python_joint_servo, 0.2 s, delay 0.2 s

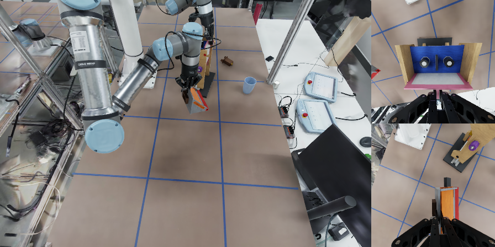R joints 61 -83 135 -121 129 -78, 387 -447 317, -5 -2 -100, 93 37 -5, 7. L joints -36 -155 -96 -74 -102 -231, 511 -57 342, 29 -13 -95, 28 96 -4, 9. Camera 414 -1141 1008, -3 58 -82, 100 6 0
right.servo_j([1.072, -1.442, 2.365, -2.109, 2.243, -1.366])
right.gripper.move(0.007)
left.servo_j([-0.636, -2.697, -1.675, -1.286, -1.785, -4.036])
left.gripper.move(0.009)

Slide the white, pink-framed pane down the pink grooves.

right.gripper.move(0.000)
left.servo_j([-0.633, -2.693, -1.672, -1.295, -1.781, -4.038])
left.gripper.move(0.000)
